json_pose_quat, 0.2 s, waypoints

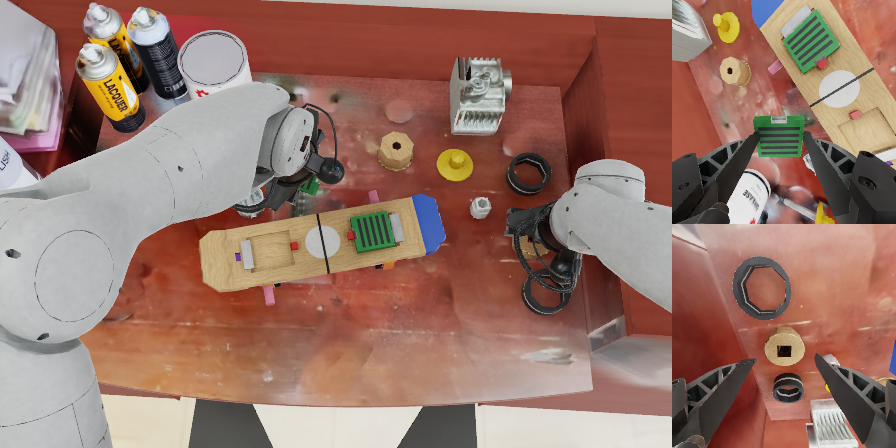R 466 -314 75, 26 -3 -96, 11 99 0, 81. L 532 57 124, 29 -13 -95, -89 33 -32, 59. Camera 103 -12 972, 38 2 -93, 6 -100 0
{"right": {"position": [0.466, -0.314, 0.075], "rotation": [0.132, 0.053, 0.990, -0.008], "gripper": 0.081}, "left": {"position": [0.532, 0.057, 0.124], "rotation": [0.084, -0.563, 0.811, -0.137], "gripper": 0.059}}

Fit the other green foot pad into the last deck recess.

{"right": {"rotation": [0.132, 0.054, 0.990, -0.008], "gripper": 0.080}, "left": {"position": [0.500, 0.074, 0.105], "rotation": [0.054, -0.668, 0.736, -0.094], "gripper": 0.019}}
